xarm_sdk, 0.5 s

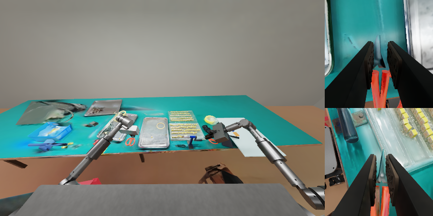R 558 -396 67, 18 55 -82, 95 -32 0, 11. L 582 258 68, 26 -3 -97, -13 -99 0, 16. Base. Camera 80 -1 760, 80 0 -61, 0 -100 0
right.set_servo_cartesian([557.7, -395.8, 67.4, -179.7, -35.1, 71.1])
right.set_gripper_position(116)
left.set_servo_cartesian([582.0, 258.4, 67.6, -179.7, -15.0, -7.7])
left.set_gripper_position(173)
base.move(0.0, 0.0, 0.0)

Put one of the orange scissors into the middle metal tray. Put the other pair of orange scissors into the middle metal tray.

right.set_servo_cartesian([604.2, -342.2, 87.0, -179.5, -34.6, 64.4])
right.set_gripper_position(0)
left.set_servo_cartesian([643.3, 192.0, 66.1, -179.3, -15.8, -7.9])
left.set_gripper_position(0)
